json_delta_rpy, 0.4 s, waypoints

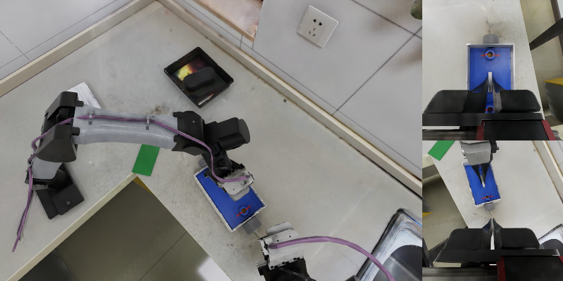R 371 -210 184, 33 70 -64, 94 -33 12, 2. L 399 -55 81, -5 -77 -63, -100 6 0, 10. Camera 284 -114 725, 24 30 -92, 79 -61 0

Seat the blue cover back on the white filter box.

{"right": {"position": {"x": -0.1, "y": 0.1, "z": -0.2}, "grip": 0.00}, "left": {"position": {"x": 1.5, "y": 0.1, "z": 29.1}, "rotation": {"roll": -1.6, "pitch": -3.1, "yaw": 0.1}, "grip": 0.30}}
